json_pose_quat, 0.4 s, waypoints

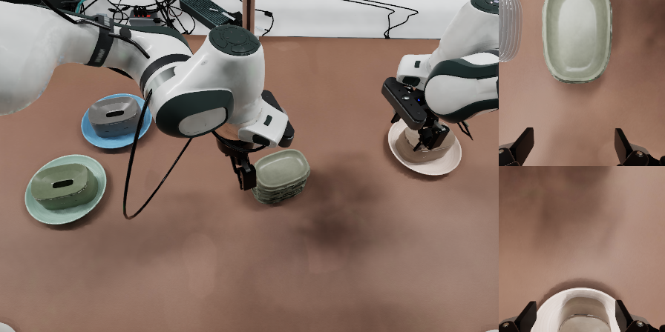R 492 -384 129, 0 0 -100, 92 39 0, 88. L 374 26 148, 0 0 -100, -92 -39 0, 88. Camera 0 0 802, 51 0 -86, 1 -100 1
{"right": {"position": [0.492, -0.384, 0.129], "rotation": [0.001, -0.552, -0.834, -0.001], "gripper": 0.088}, "left": {"position": [0.374, 0.026, 0.148], "rotation": [0.002, -0.834, 0.552, 0.001], "gripper": 0.088}}

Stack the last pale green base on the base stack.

{"right": {"rotation": [0.001, -0.552, -0.834, 0.000]}, "left": {"position": [0.377, 0.022, 0.148], "rotation": [-0.003, -0.834, 0.552, 0.001]}}
